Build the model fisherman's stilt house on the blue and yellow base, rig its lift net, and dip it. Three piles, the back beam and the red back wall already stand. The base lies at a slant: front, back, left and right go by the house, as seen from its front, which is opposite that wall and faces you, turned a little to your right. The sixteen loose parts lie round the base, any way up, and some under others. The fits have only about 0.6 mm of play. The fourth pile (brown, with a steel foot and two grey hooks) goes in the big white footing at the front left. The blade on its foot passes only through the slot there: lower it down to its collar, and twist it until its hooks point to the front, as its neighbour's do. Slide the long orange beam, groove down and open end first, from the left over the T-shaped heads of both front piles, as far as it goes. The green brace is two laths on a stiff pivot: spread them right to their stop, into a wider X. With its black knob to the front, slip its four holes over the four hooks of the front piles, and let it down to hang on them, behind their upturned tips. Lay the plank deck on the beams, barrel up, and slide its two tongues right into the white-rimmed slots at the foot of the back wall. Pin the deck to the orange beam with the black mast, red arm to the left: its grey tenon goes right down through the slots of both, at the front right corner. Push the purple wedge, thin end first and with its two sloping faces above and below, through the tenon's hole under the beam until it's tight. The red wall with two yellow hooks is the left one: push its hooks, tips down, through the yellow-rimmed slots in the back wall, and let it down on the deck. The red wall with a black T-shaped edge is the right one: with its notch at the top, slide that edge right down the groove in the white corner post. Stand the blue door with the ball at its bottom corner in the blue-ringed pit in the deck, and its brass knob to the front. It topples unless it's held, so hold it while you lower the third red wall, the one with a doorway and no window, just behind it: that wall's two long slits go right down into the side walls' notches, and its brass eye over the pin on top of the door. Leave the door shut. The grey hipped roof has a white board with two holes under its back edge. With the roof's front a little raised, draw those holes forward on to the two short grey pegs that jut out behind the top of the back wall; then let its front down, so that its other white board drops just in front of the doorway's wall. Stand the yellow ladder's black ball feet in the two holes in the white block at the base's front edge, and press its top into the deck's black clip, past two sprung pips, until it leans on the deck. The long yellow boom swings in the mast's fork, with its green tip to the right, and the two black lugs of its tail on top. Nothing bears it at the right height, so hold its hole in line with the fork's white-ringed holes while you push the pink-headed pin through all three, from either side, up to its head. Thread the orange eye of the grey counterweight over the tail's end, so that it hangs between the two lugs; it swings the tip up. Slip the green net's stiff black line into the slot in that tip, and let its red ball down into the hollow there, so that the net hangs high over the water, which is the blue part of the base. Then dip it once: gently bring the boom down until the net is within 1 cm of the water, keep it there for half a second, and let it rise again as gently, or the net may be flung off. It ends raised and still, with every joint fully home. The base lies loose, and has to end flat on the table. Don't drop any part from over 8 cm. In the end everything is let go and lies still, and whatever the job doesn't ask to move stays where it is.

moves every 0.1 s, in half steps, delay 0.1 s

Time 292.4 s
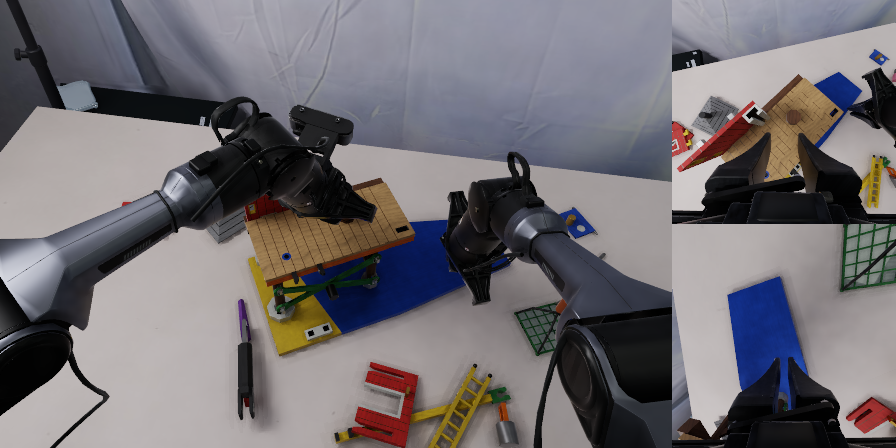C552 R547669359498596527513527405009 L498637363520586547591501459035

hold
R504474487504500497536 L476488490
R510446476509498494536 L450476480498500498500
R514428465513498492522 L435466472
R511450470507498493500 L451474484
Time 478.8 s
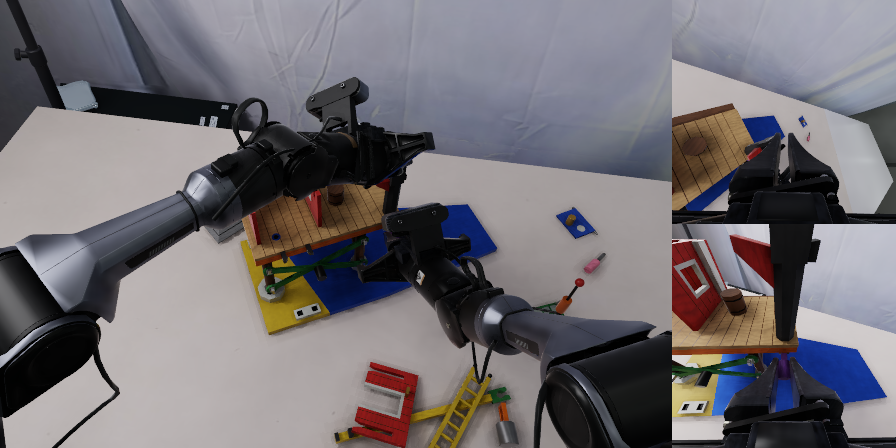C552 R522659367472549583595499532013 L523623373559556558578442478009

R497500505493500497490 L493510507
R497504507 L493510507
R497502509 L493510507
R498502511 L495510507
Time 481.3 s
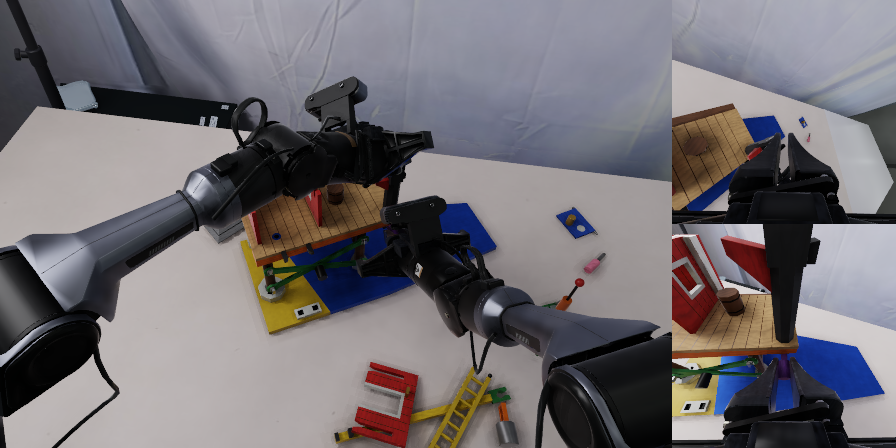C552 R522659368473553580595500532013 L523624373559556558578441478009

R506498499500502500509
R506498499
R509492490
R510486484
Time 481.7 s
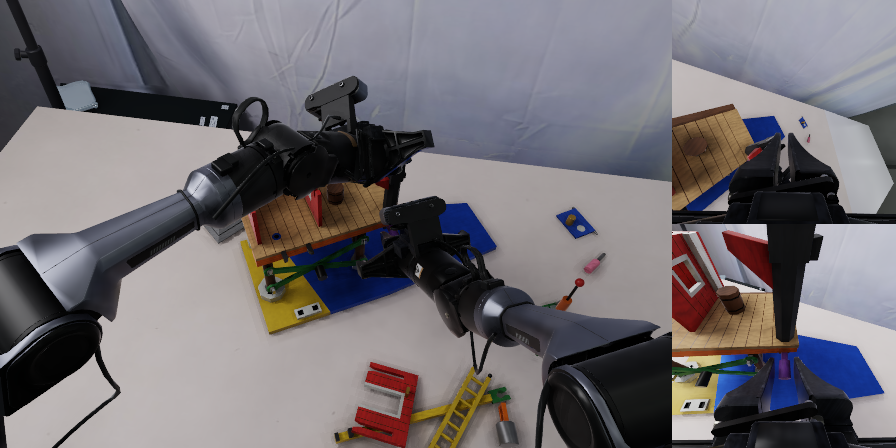C552 R522660367474554580595499532024 L523624374558556558578441478009

R511482482
R510474484
R510472486
R510474486
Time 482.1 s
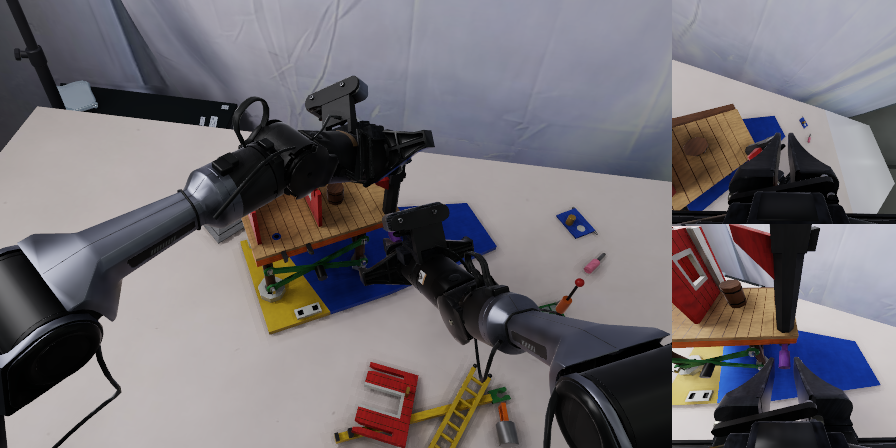C552 R523660364474555579595499532024 L523624374558557558578442478009

R510474486
R509476490
R507478495
R508482499
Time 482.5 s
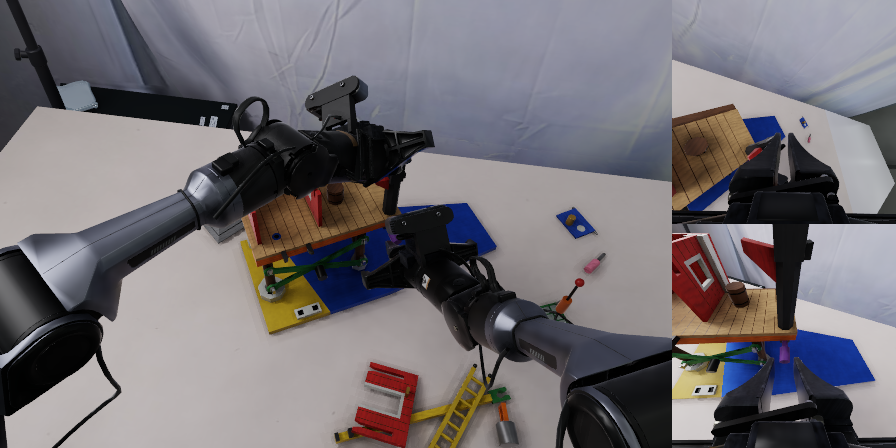C552 R523658362474555579595499532024 L523624374558557558578442478009

R506484501
R506484501
R506484501
R506486501
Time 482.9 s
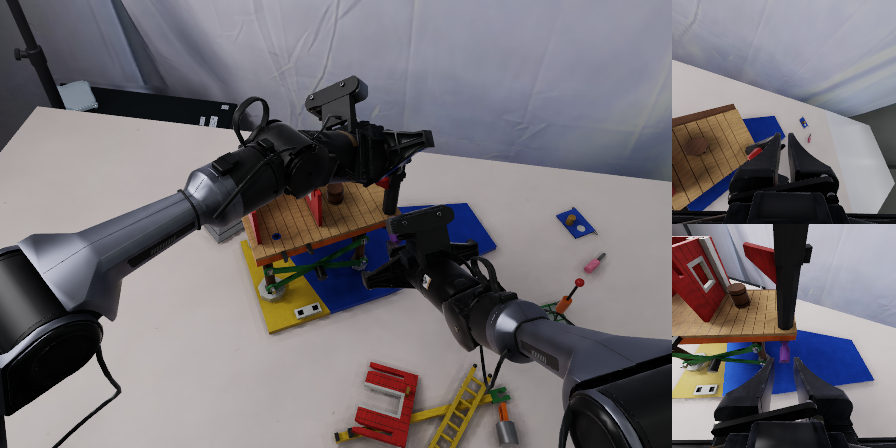C552 R523657362474555580595499532024 L523624374558557558578442478009

R504492501
R504494501
hold
hold
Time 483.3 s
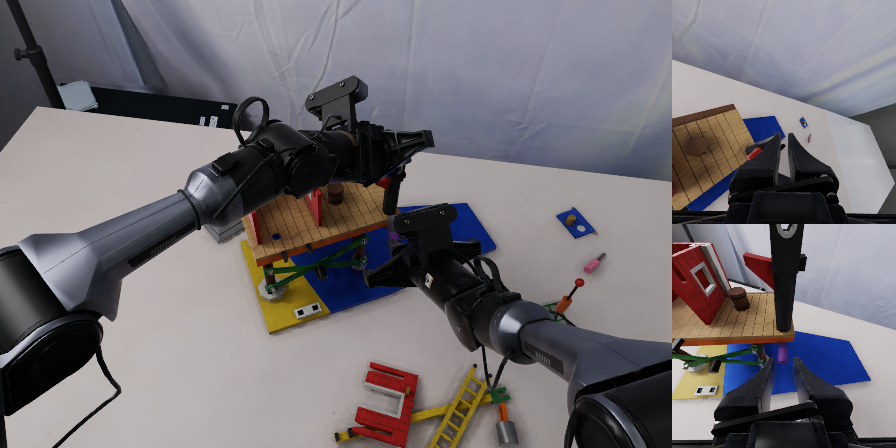C552 R524656362474554580595499531024 L523624374558557558578442478009

hold
R494494477498500502534
R489488455496500503534
R465498445494500503520
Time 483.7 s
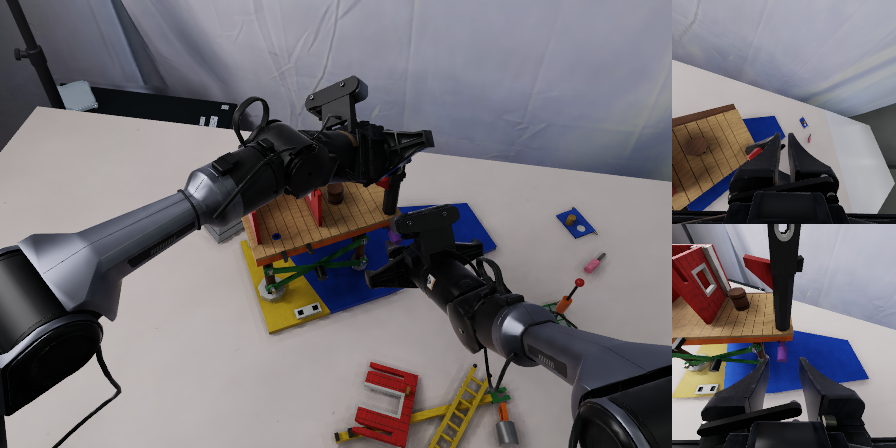C552 R525655360474554580595500531046 L523624374558557558578442478009

R440514445492498501500
R440522453492498499500
R436528458491496497500
R431532461493494495500
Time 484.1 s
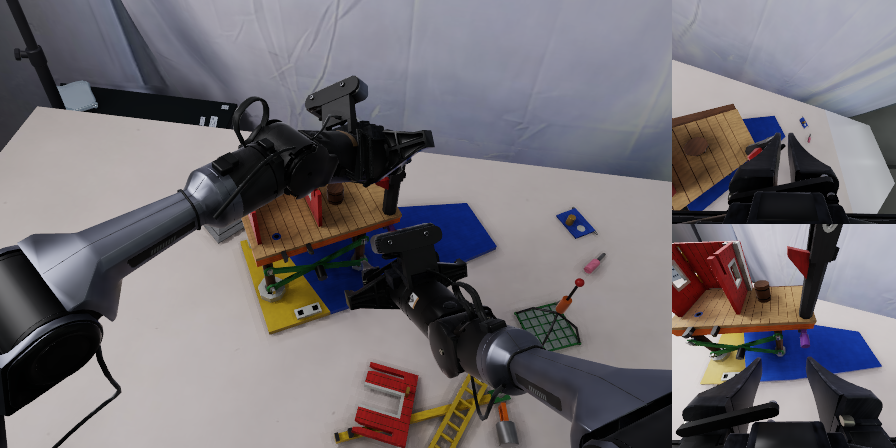C552 R517656352473556578595502531057 L523624374558557558578442478009

R426536460493494493500
R426546458491494493500
R428550459491496493500
R431546463493496493500
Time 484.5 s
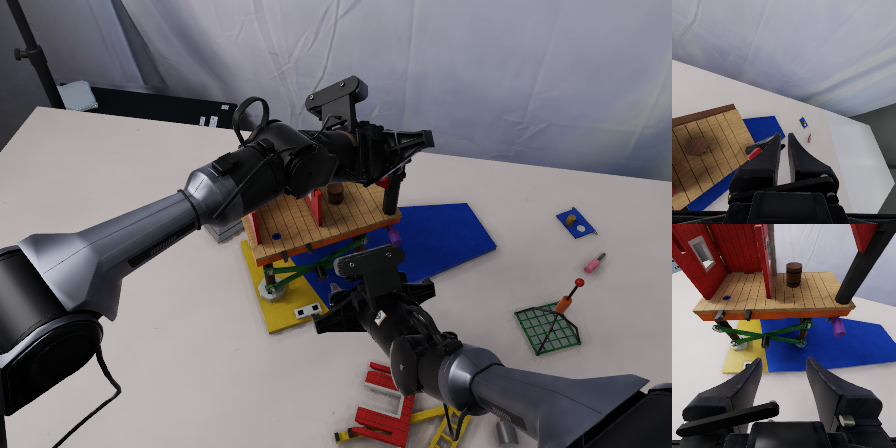C552 R506661345472560575594501534057 L523624374558557558578442478009

R449530476497496494500
R457528483497500496500
R462530488
R462532488496500499500
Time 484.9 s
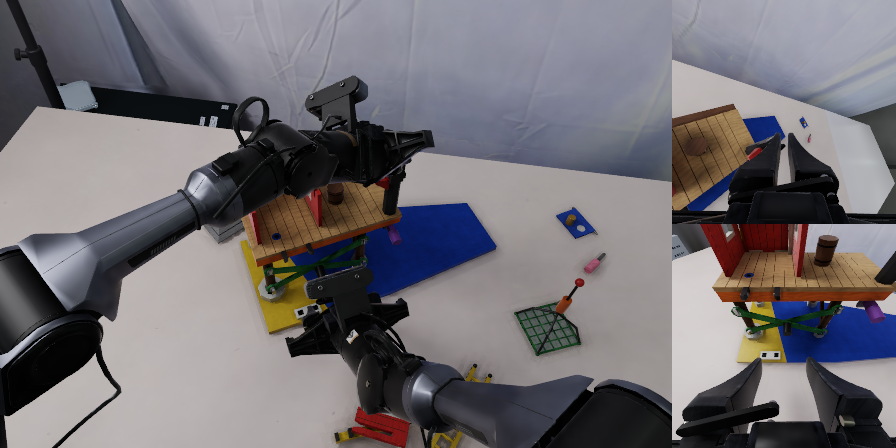C552 R498667340473562573594500535057 L523624374558557558578442478009

R464530488
R472520492
R480518503
R484518511
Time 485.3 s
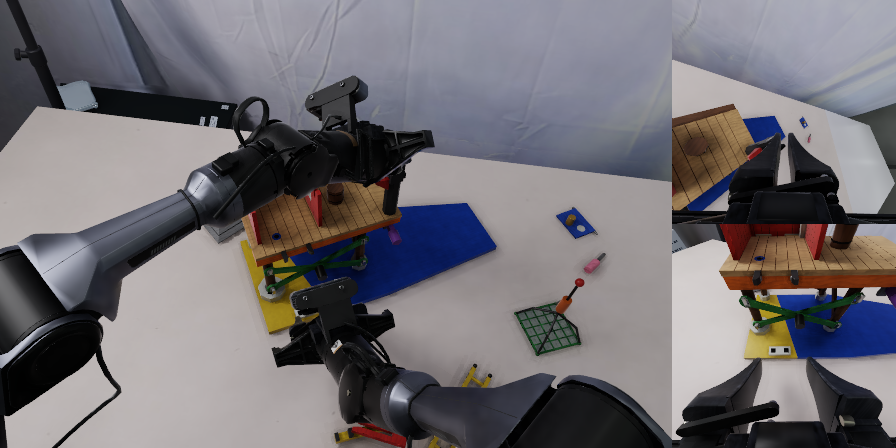C552 R494670338473564572594500534057 L523624374558557558578442478009

R486518514
R486516514500500498500
R487516516
R488516516
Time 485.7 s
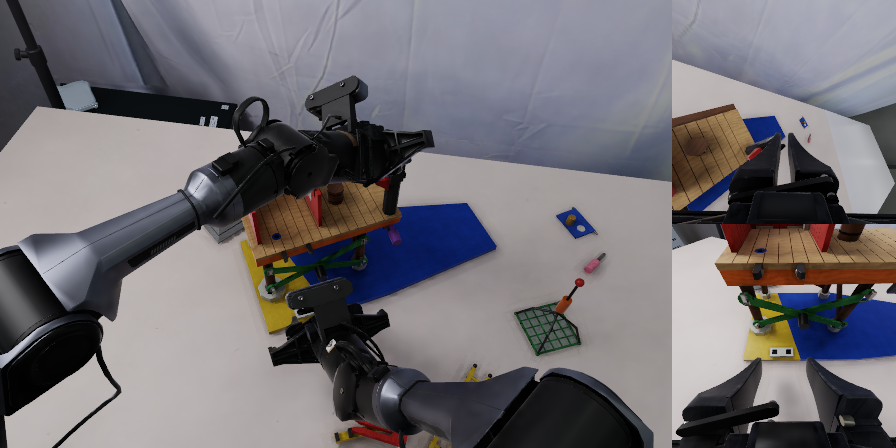C552 R492672340473564572594500534057 L523624374558557558578442478009

R492516513
R493512509
R495508507
R495506505
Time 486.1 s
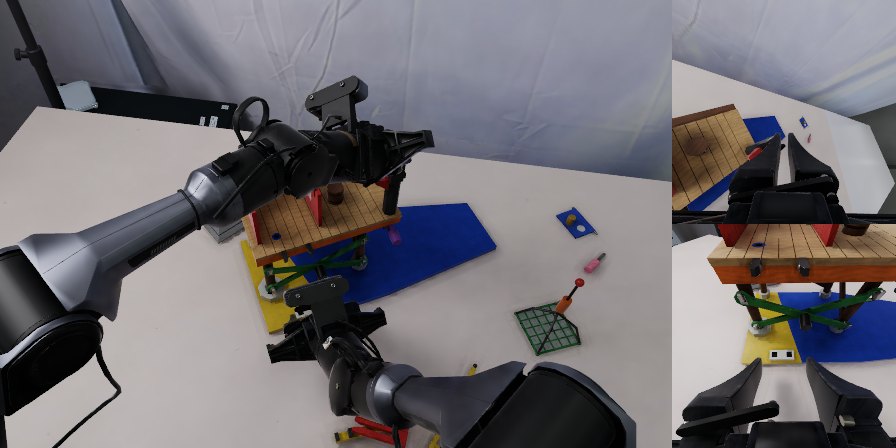C552 R492674341474564572594500534057 L523624374558557558578442478009

R495506505
R495506505
R495504505
R496502503
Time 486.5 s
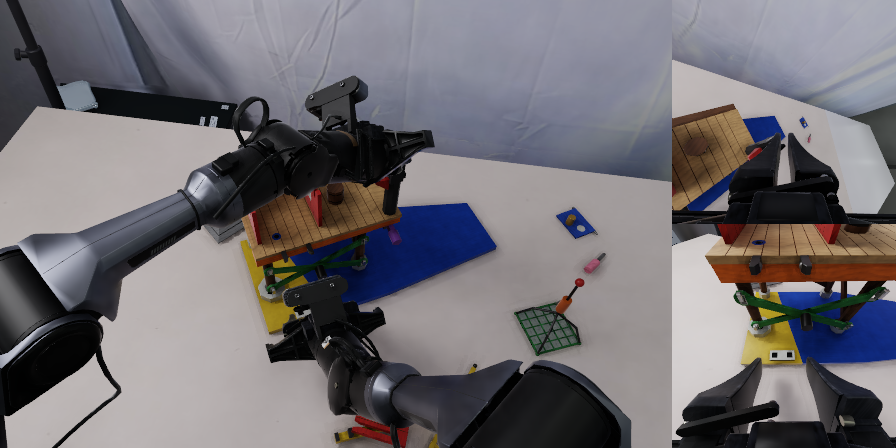C552 R491674341474564572594500534057 L523624374558557558578442478009

hold
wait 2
L502506498500502498500
L503512495
L505516495
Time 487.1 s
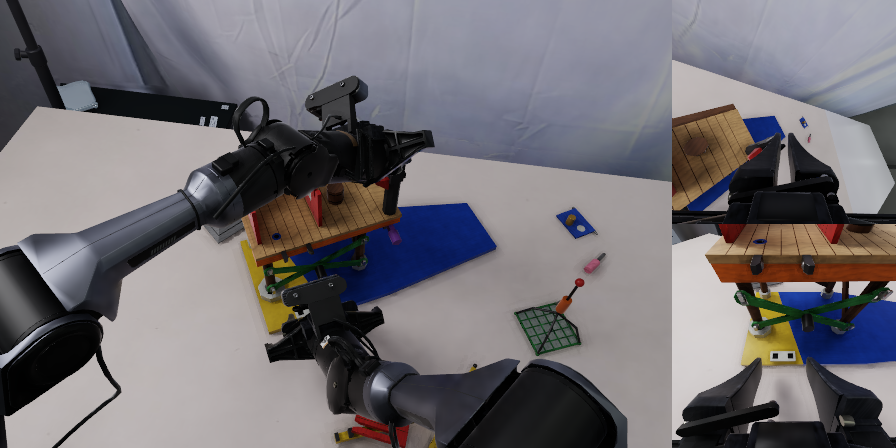C552 R491675342474564572594500534057 L523624374558557558578442478009

L503514495
L499514496
L499514496
L501514496
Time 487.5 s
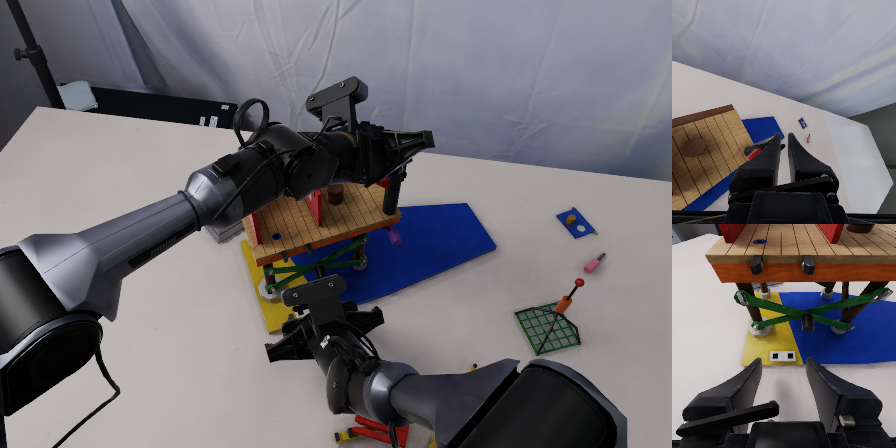C552 R491675342474564572594500534057 L524623374559556559578441478009

L501514496
L499514496
L499514496
L499514496
L500514498
L501514496
L499514496
L499514496
L499514496
R497506507 L496494501
R492512513 L492476503500500502500
R494510513 L494478503
R496510513 L498466502
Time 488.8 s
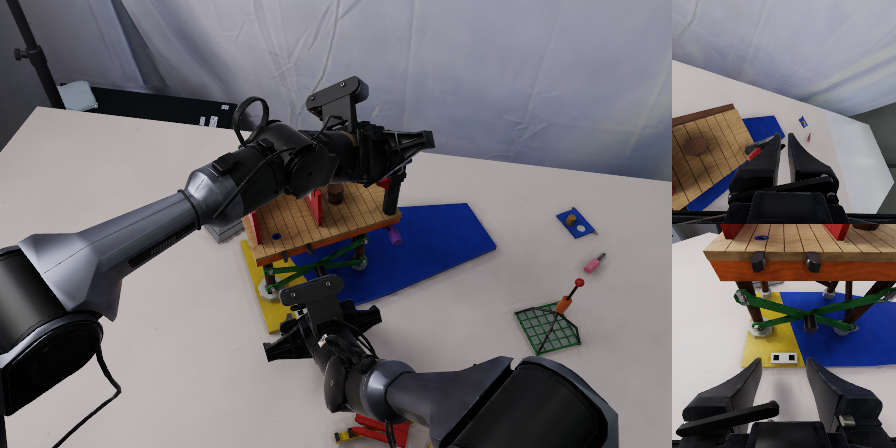C552 R490675342474564572594499535057 L523624374559557558578442478009

R496510515 L499452504
R496512515 L501444504503498495500
R500508510 L501446504505498493500
R499506506 L501440506509498490500
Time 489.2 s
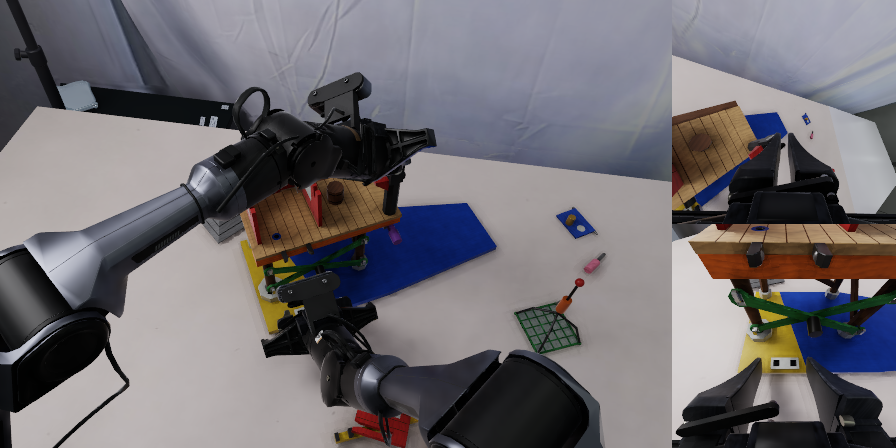C552 R489677345474564572594499535057 L523624373556561556581444480009

R499506506 L503434506511500490500
R499506508 L503430506510500488500
R499506508 L503424506512500488500
R499506508 L503420508514500486500
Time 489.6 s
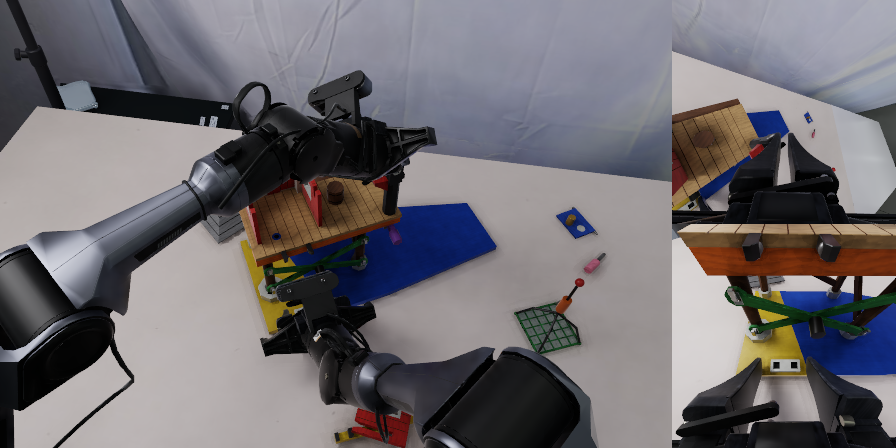C552 R489679346474564572594499535057 L523624373554564554582446482009

R499506508 L505414507514498486500
R501506506 L506414509516498485500
R503504504 L505414507515500483500
L505414507517500483500
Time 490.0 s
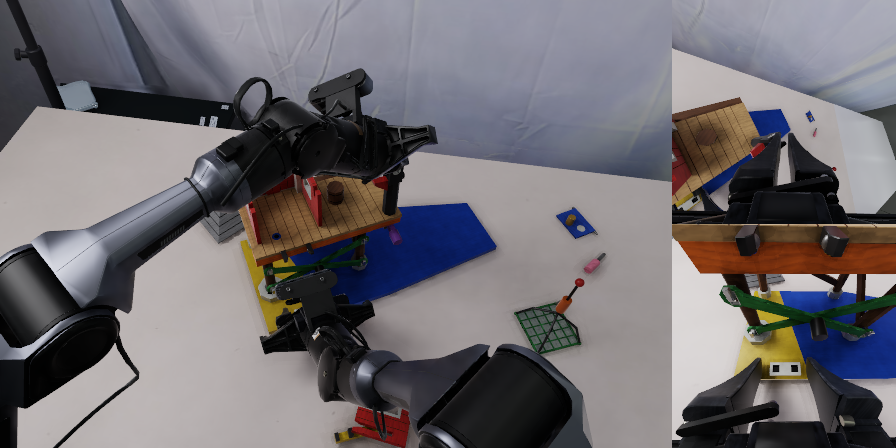C552 R488679347474564572594499535057 L522624373553566553583447484009

L508414509519500483500
L508414509519500483500
L508414509517500483500
L507420507517500483500
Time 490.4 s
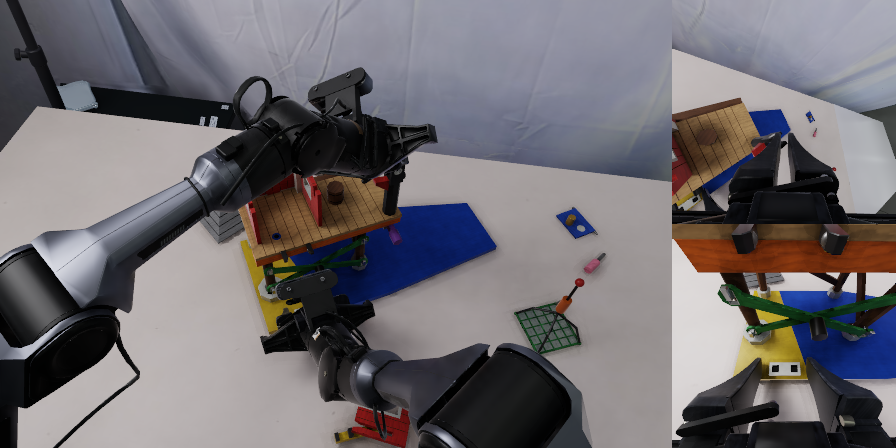C552 R489680347474564572594499535057 L522624373553566553583447484009

L505432505514500486500
L503452504510500488500
L500472502505500493500
L500490500
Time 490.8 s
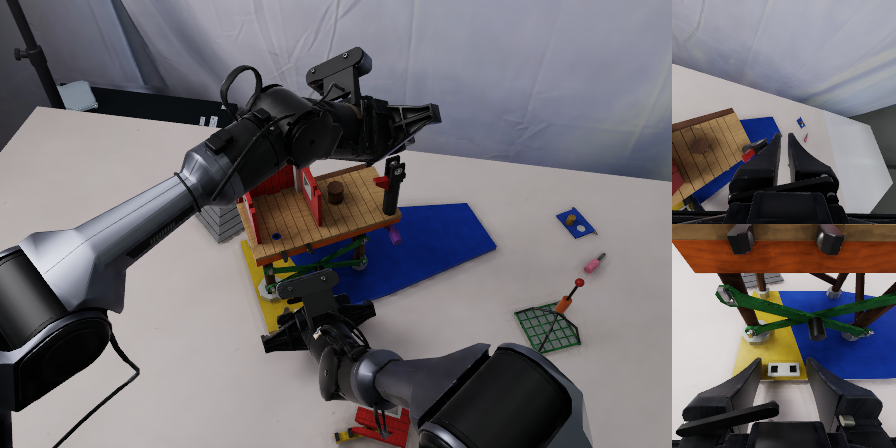C552 R489680347474564572594499534057 L523615374557559557579443480009

hold
hold
hold
R500500498500498500460
R500500498500498500460
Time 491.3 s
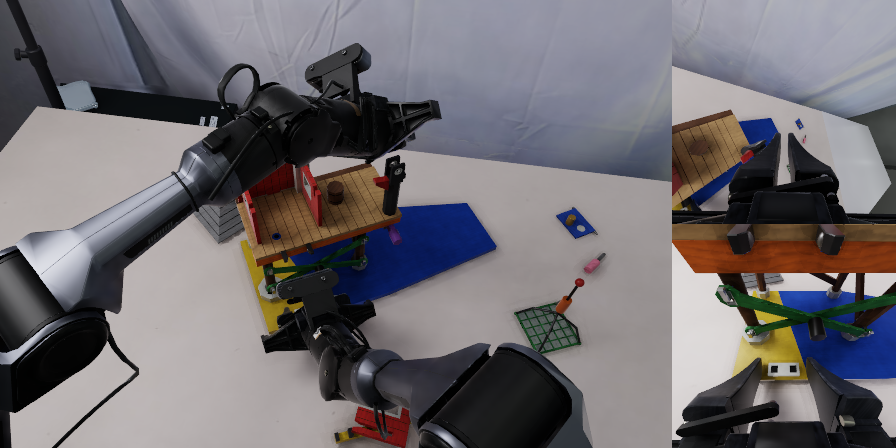C552 R489680347474564572594499535050 L523614374557558558579442480009

R500500498500500500460
R500500498500500500462
R500500498500500500462
R500500498500500500462
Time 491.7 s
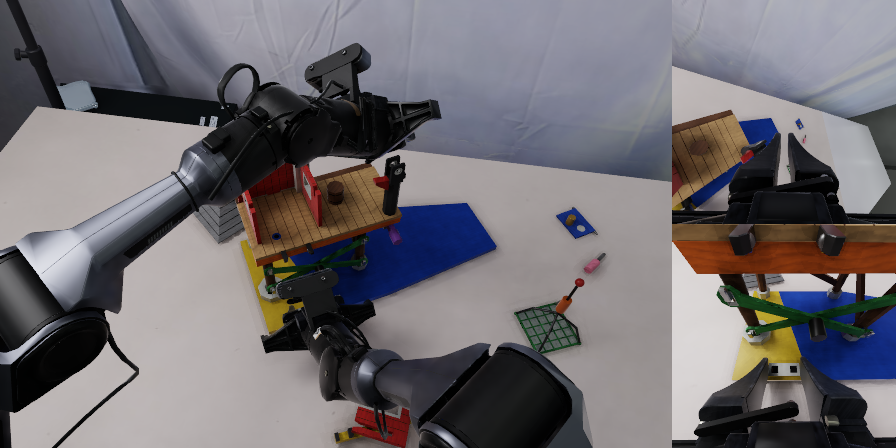C552 R489679347474564572594499535040 L523614374557558558579442480009

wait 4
R501500492
R503498483
R507498479
R512500474
R513500471
R514500473498500502464
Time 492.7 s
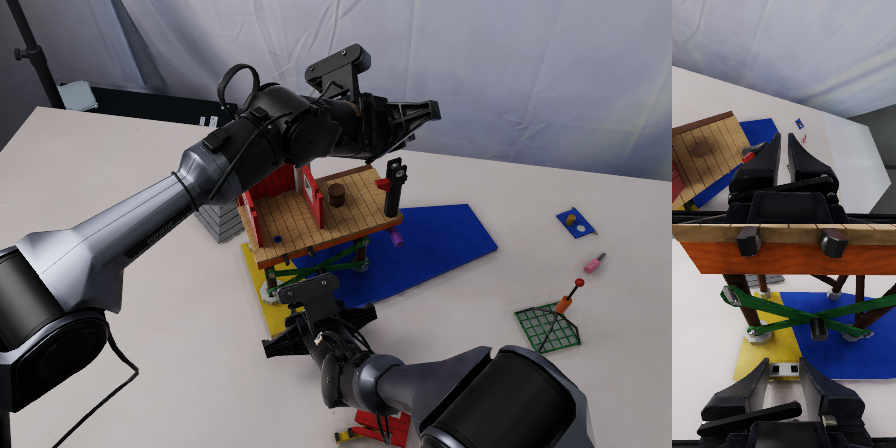C552 R489679345473564572593499536027 L523614374557558558579442480009

R517502479500500500483
R513502480
R500500500500500500500
R500500500
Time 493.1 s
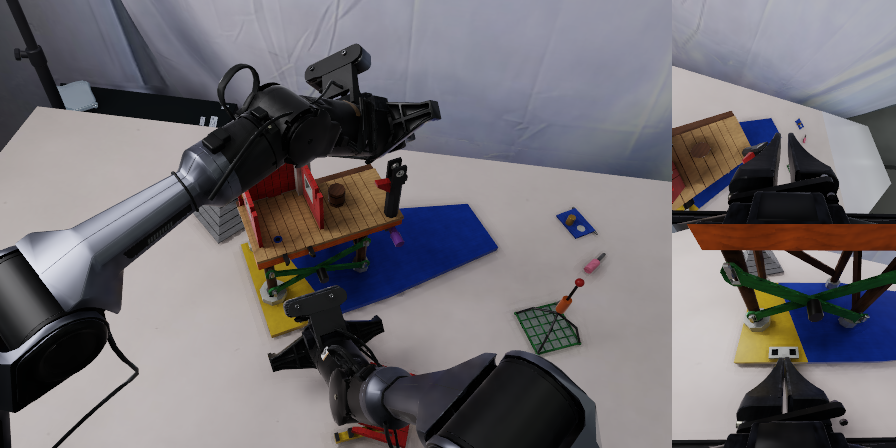C552 R492681341474565571594499535000 L523614374557558558579442480009

hold
hold
hold
hold
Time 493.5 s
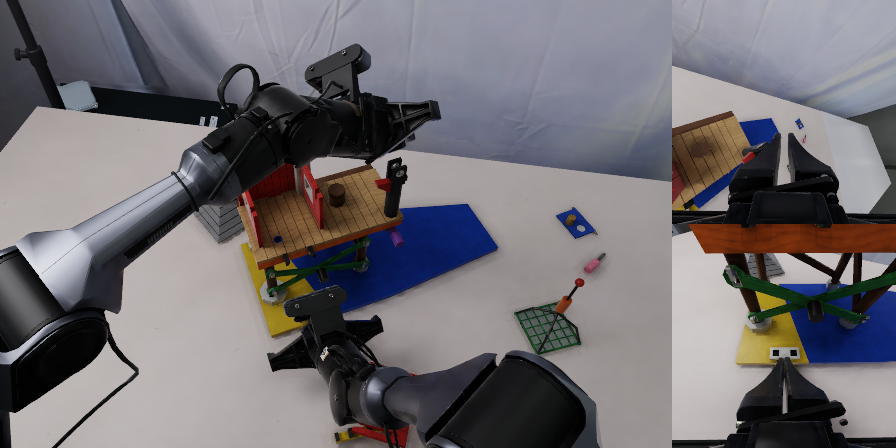C552 R491680341473564572594500535000 L523614374557558558579442480009

hold
R503480491500500498500 L500500500500500500540
R505462483 L500500500500500500540
R505452479 L500500500500500500535
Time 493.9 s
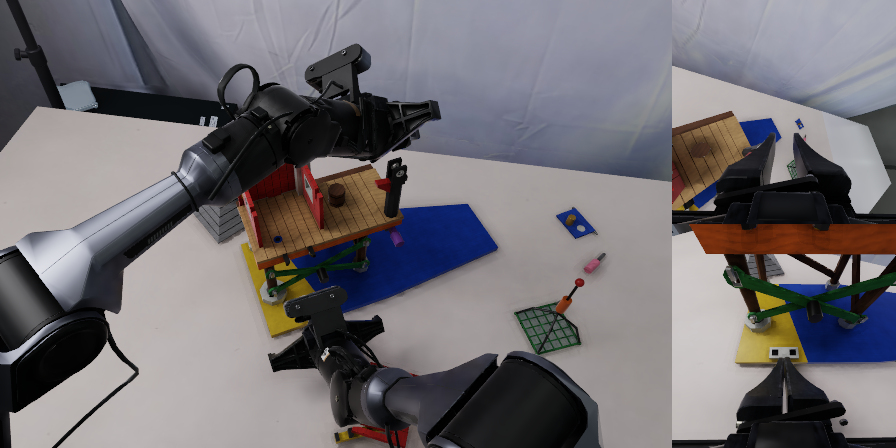C552 R492679341473564572593499536000 L523614374557558558579442480032

R503454481 L500500500500500500516
R501462484 L500500500500500500506
R502470486496500501500
R502476486
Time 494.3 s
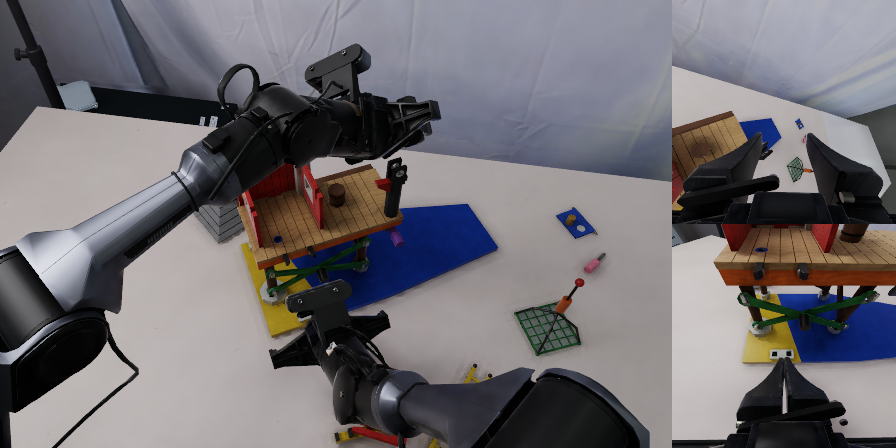C552 R493673339474564573594499535000 L523614374557558558579442480058

R500478488
R500480488496500503500
R498480488
R498480488
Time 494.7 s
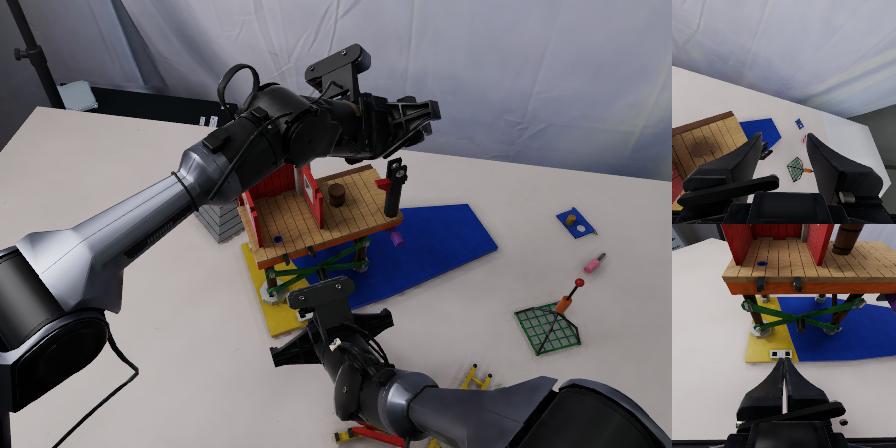C552 R494669338474564572594499534000 L523614374557558558579442480058

R498484488
R496490490
R495496493
R495496493
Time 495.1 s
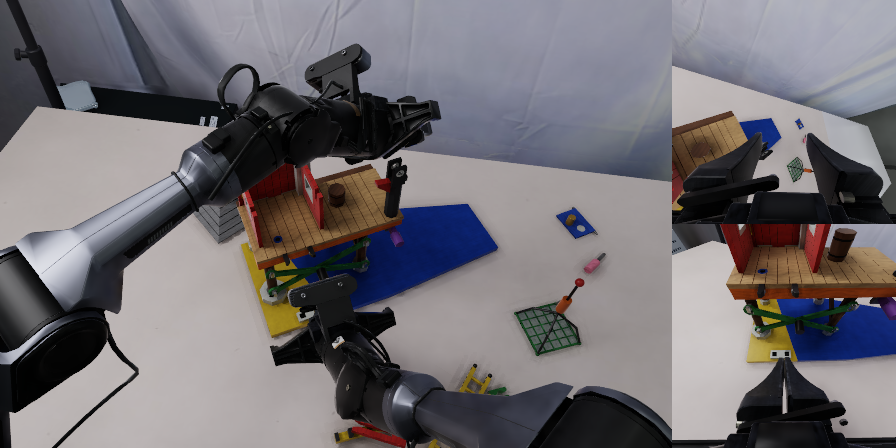C552 R494667337474564572594499534000 L523614374557558558579442480058

R495496493
R495496493
R495498495
R497498496
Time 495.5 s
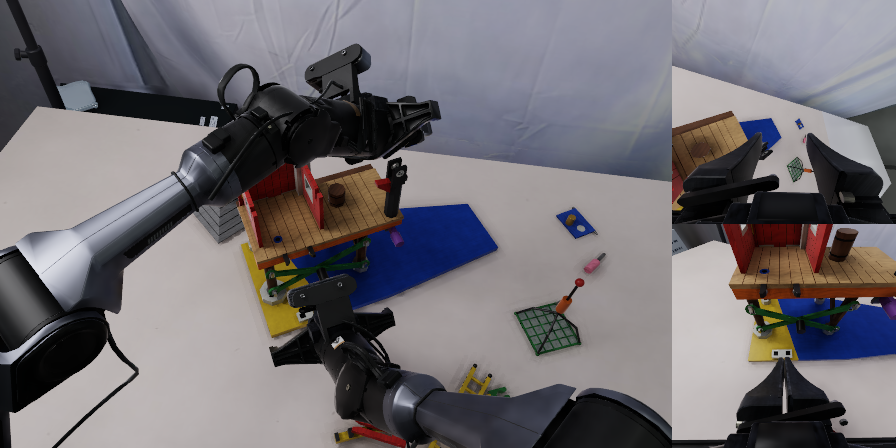C552 R494667337474564572594500534000 L523614374557558558579442480058

R498500498
hold
hold
R515474504501508508514
R529446505501514516512
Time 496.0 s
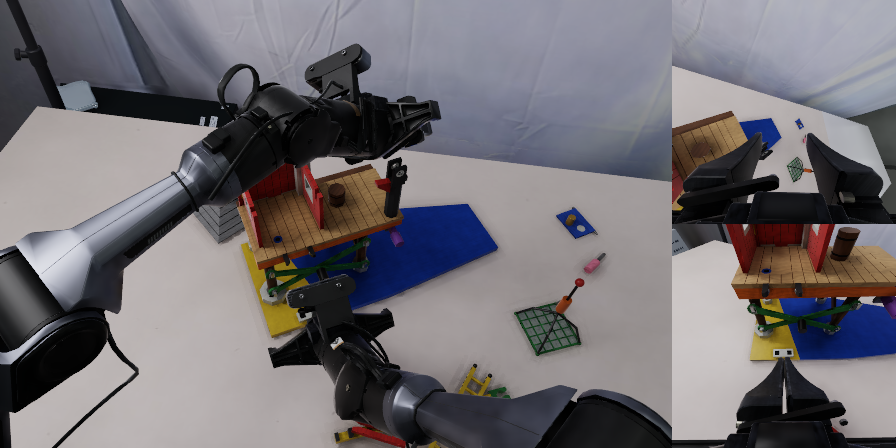C552 R493666336473565572594501534001 L523614374557558558579442480058

R537426506501518520508
R534446509500516514500
R538450512503516516500
R547448513503518518500
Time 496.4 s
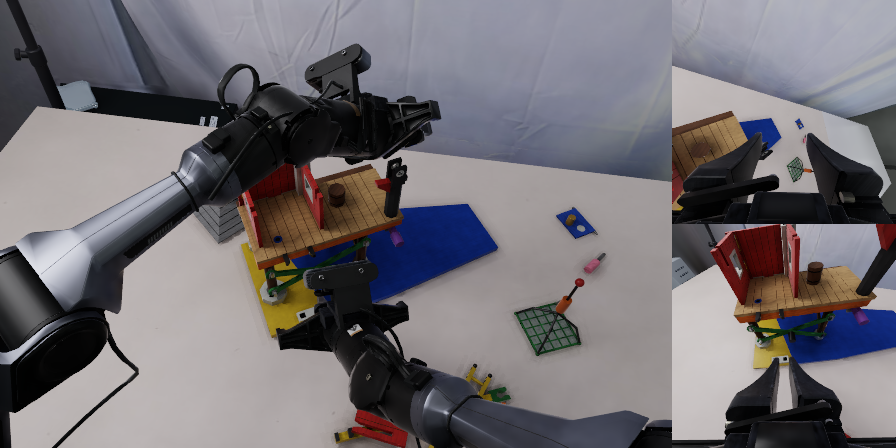C552 R497656337473561574596509527011 L523614374557558558579442480058

R556436517504522522500
R560432520506522521500
R562434522508522521500
R564438522507522519500
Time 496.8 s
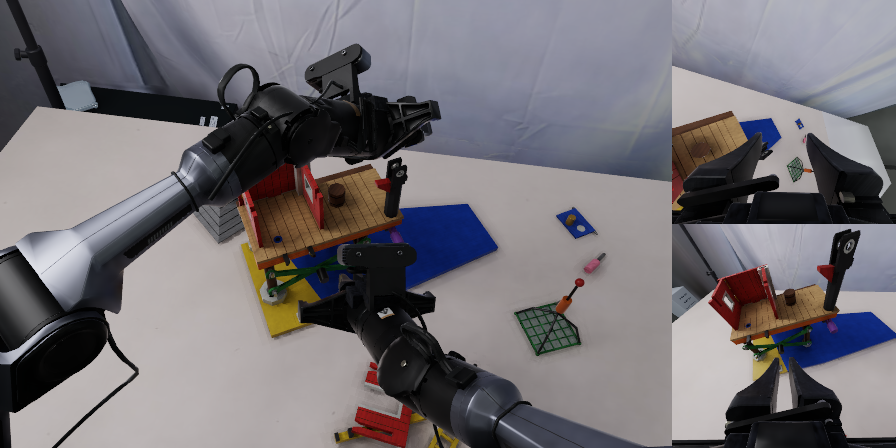C552 R504646339474556578597519518011 L523614374557558558579442480058

R545458517504516513500
R545458517506514513500
R552452520508514511500
R561440524512516512500
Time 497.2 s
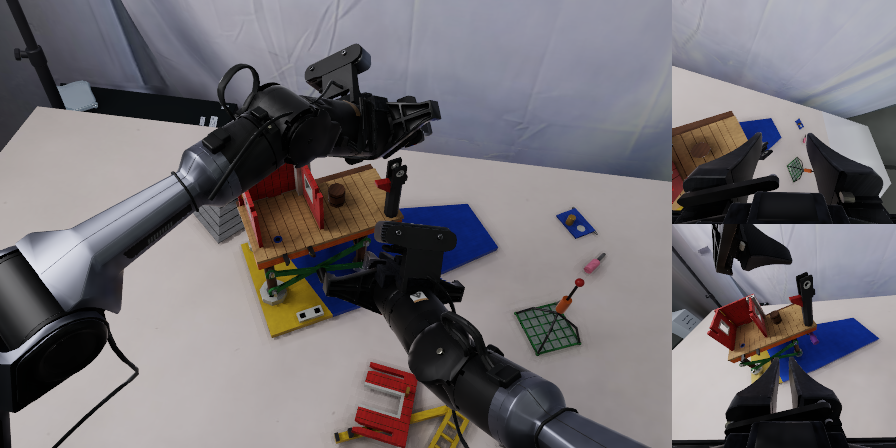C552 R513637342478551583596528509011 L523614374557558558579442480058

R548452520510512509500
R548452520509510507500
R553448524511510504500
R562436530515510504500
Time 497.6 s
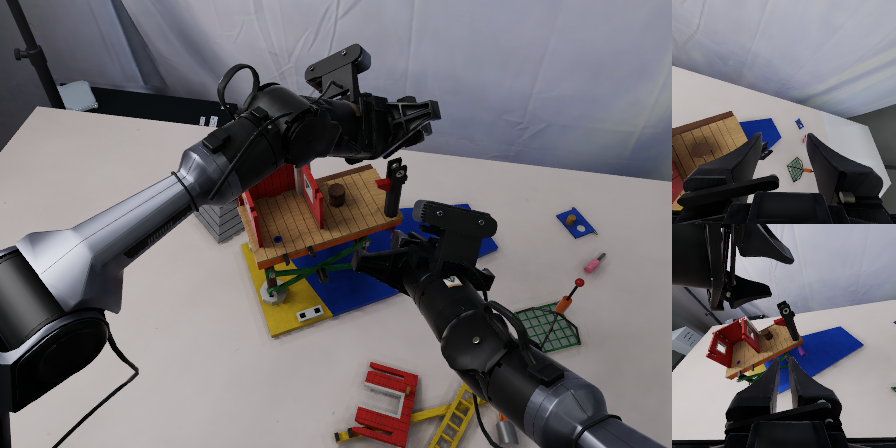C552 R522629345481546587594533503011 L523614374557558558579442480058

R547446525512508502500
R545446527512506498500
R550444532513506496500
R561436537515506495500
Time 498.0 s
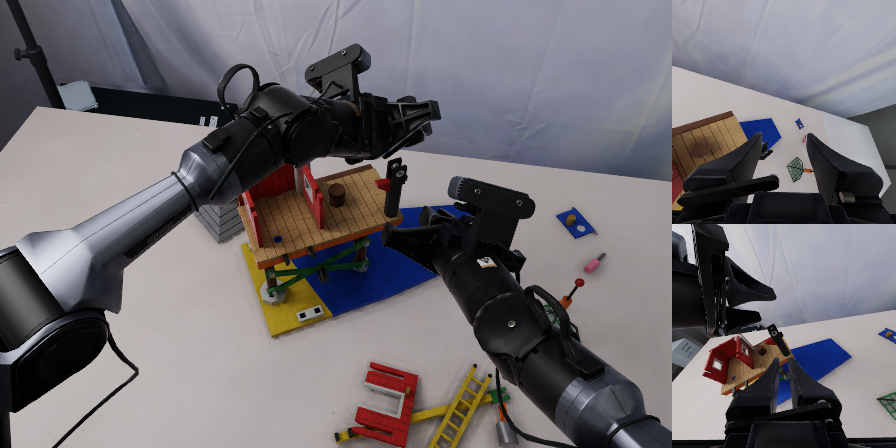C552 R529622348485541590594534501011 L523614374557558558579442480058

R545448529512504496500
R542450536511502492500
R546450545510500486500
R558448555509500482500
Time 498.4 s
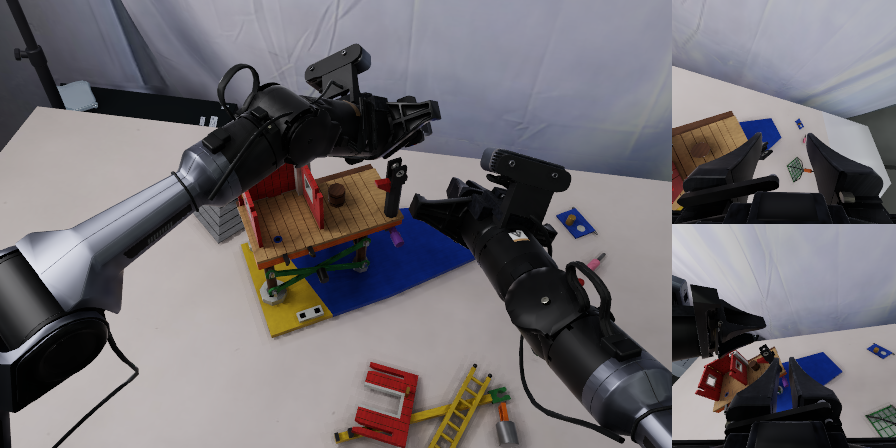C552 R537615352488536593595532500011 L523614374557558558579442480058

R544468543505500483500
R537482553501494480500
R535488565498490476500
R541486578499488472500
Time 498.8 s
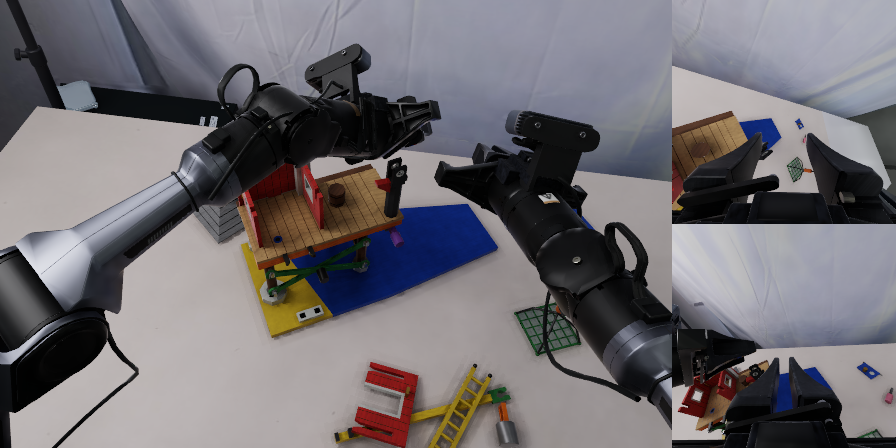C552 R544607359490532594597525501011 L523614374557558558579442480058

R532492558498492478500
R524508561494490477500 L501498494505506505500
R520522572492486477500 L504500485508510511500
R520530584488484476500 L505500481511514514500
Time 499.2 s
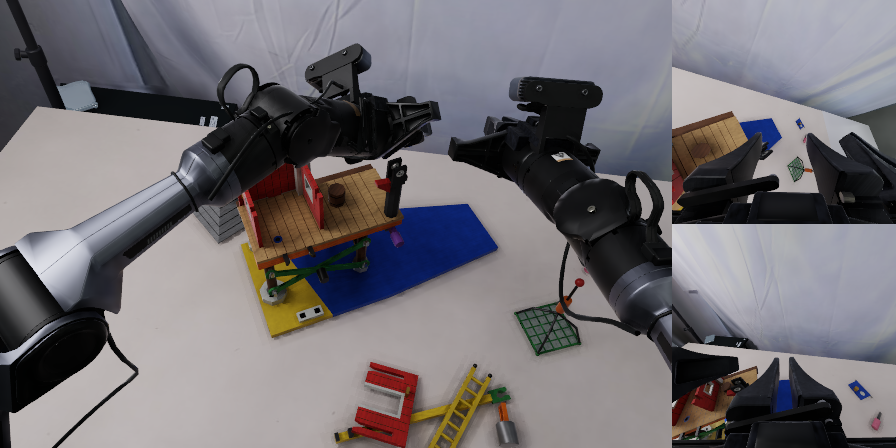C552 R549606371488535593599512509011 L523614374557558558580443478058

R516544583486484476500 L504502477513514518500
R511554577484484478500 L502506475514516522500
R508560574483484481500 L502508473514518524500
R509546553488488486500 L501508480509514519500
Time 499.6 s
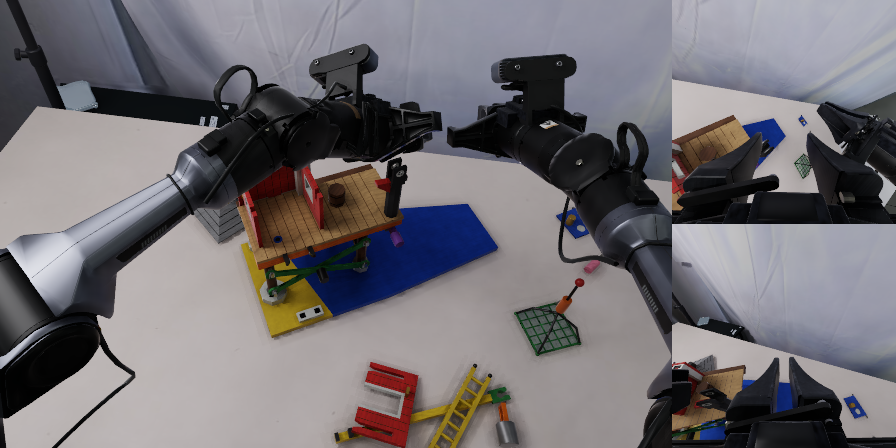C552 R550613384483544588598501518011 L523613372557558558582451468058

R504550546488490488500 L499510480510514521500
R498558547486488490500 L498512478510514523500
R493568554484488490500 L498514476512516524500
R497558541487490492500 L499512480509512519500
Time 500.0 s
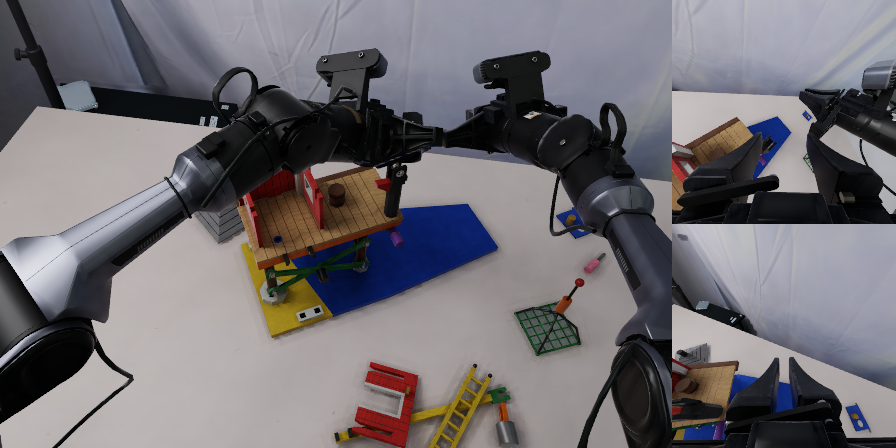C552 R548621391479551583596497526011 L523613369556560557583462459058

R496562535487490492500 L499514480510512521500
R492566536487490492500 L496514478510514523500
R488576538484490490500 L496516476511518527500
R490562528487492492500 L497514480508514521500
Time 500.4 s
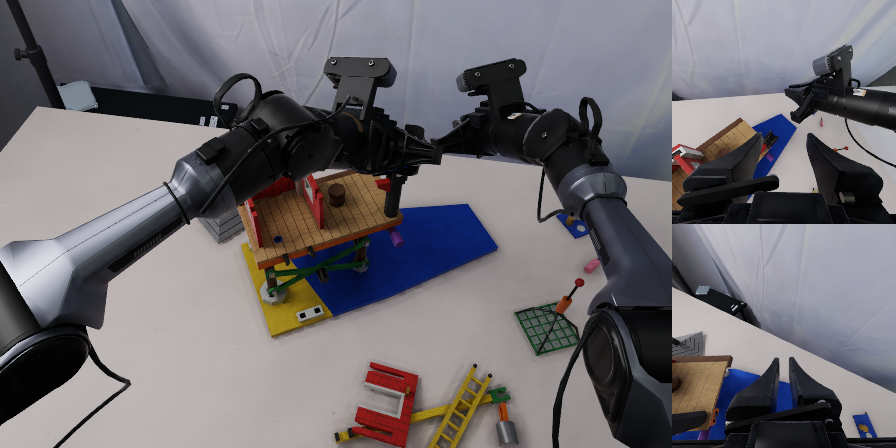C552 R547632397476559577594495533011 L522614367554562557583472451058

R490566524487492494500 L497516480508514521500
R484570523487492494500 L496518478508514523500
R480580526485490494500 L496518476510516525500
R485564519487492496500 L497516480507512519500
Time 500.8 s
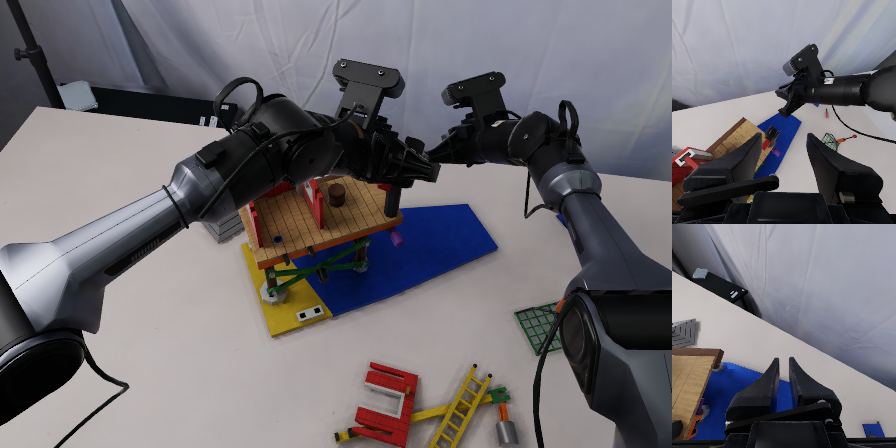C552 R545641400474564572593495537011 L522616365552564556581482445058

R486566514487494496500 L497516482508514521500
R484570513487494496500 L495518481508516523500
R480580515485492494500 L494520479510518525500
R486566511489494496500 L497516480507514519500
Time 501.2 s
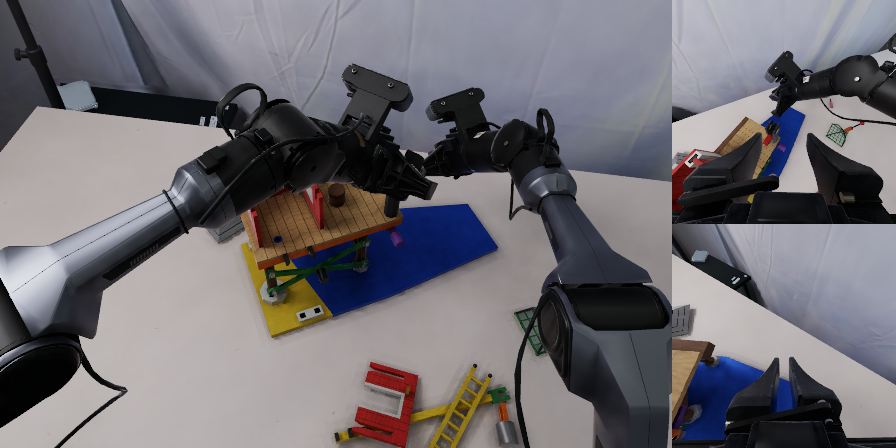C552 R541654403472571565590497543011 L521618363550567555577494437058

R485566505487494496500 L497518482508512521500
R487562504489496496500 L495518483506512521500
R488560504489496496500 L493518483506514521500
R490556504491496495500 L495518483505512519500
